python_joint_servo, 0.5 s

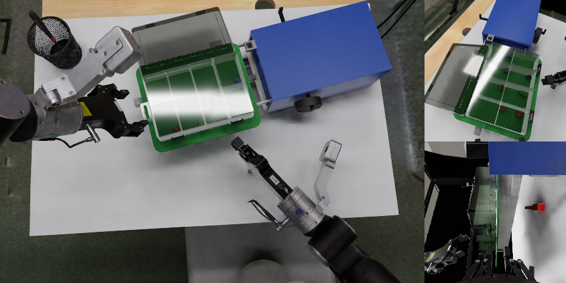R joints -23 3 -30 -90 78 4 23, 321 85 88, 77 63 0, 0 0 -100, 17. L joints 68 96 -54 -110 -52 34 -41, 377 278 196, 25 -45 -86, -86 -50 1, 58. Camera 204 146 816, 17 -1 -98, -6 -100 0
right.servo_j([-0.406, 0.058, -0.527, -1.565, 1.357, 0.068, 0.397])
right.gripper.move(0.017)
left.servo_j([1.180, 1.681, -0.938, -1.924, -0.906, 0.596, -0.719])
left.gripper.move(0.058)

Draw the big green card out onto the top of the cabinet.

right.servo_j([-0.367, 0.099, -0.584, -1.560, 1.416, 0.024, 0.377])
right.gripper.move(0.018)
left.servo_j([1.292, 1.947, -0.873, -1.652, -0.753, 0.291, -0.883])
